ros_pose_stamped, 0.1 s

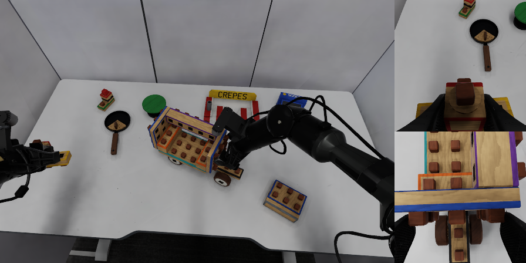R 337 -58 154, 20 46 -87, 92 -40 0, 77. L 241 345 255, 64 10 -76, 16 -99 0, 31. Camera 20 -8 695, 56 4 -83, 7 -100 0
right_pose: {position: {x: 0.3369, y: -0.0579, z: 0.1542}, orientation: {x: -0.809, y: -0.528, z: -0.216, w: 0.142}}
right_gripper: {position: 0.0771}
left_pose: {position: {x: 0.2414, y: 0.3445, z: 0.2547}, orientation: {x: -0.934, y: -0.075, z: -0.347, w: 0.028}}
left_gripper: {position: 0.0311}

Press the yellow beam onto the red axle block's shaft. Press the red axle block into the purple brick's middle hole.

right_gripper: {position: 0.0362}
left_pose: {position: {x: 0.2578, y: 0.3278, z: 0.2599}, orientation: {x: -0.930, y: -0.046, z: -0.366, w: 0.007}}
left_gripper: {position: 0.0000}
